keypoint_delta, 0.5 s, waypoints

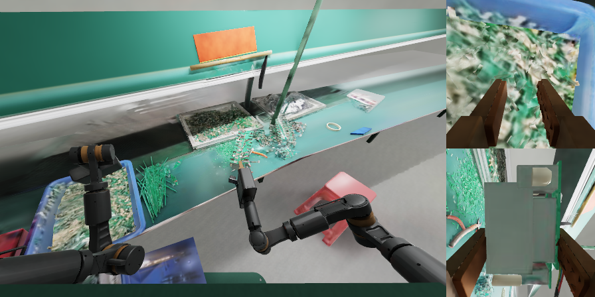R 74 507 419, -11 1 99, 0 -100 1, 39. L -521 558 418, -34 86 39, 76 1 65, 20. Base. Camera 661, 0 69 73, 100 0 0

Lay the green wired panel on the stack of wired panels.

R500500500500461500500540500 L500500500497500497503500503 B505497528
